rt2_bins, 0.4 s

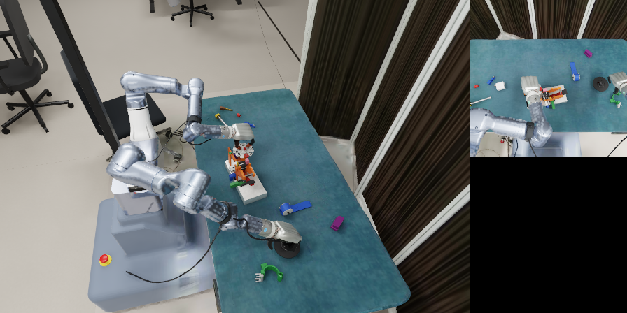R 471 -405 111, -22 15 -96, 97 12 -20, 60, tips -25 88 118, -39 137 135, -34 77 77, -48 82 64, -65 80 58. L 432 72 169, 1 0 -100, 98 18 1, 23, tips -5 100 114, 12 117 146, 13 82 71, 32 78 72, 49 80 66. Camera 225 -829 1142, 12 65 -75, 98 -19 -1

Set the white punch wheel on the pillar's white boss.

0 128 128 128 128 128 128 102 128 128 128 128 128 128 128 128 128 128 128 128 128 128 128 128 128 123 128 128 128 255 128 128 128 128 128 128 128 128 128 128 128 128 128 128 128
